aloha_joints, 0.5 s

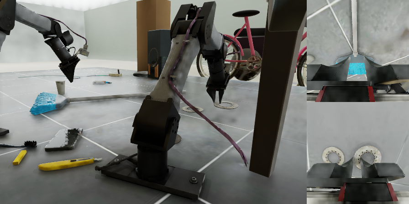R joints -6 133 112 -33 2 4, 562 -376 60, 58 -10 -81, -18 -98 -1, 23. L joints 7 114 100 -57 24 46, 437 317 127, 35 -37 -86, -70 -72 3, 47. Camera -363 -467 263, 89 38 -24, 39 -92 0
[0.118, 1.984, 1.753, -1.003, 0.414, 0.812, 0.54, -0.106, 2.326, 1.962, -0.579, 0.043, 0.065, 0.27]

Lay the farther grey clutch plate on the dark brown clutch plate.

[0.118, 1.984, 1.753, -1.003, 0.414, 0.812, 0.55, -0.087, 2.022, 1.488, -0.434, -0.007, -0.016, 0.20]
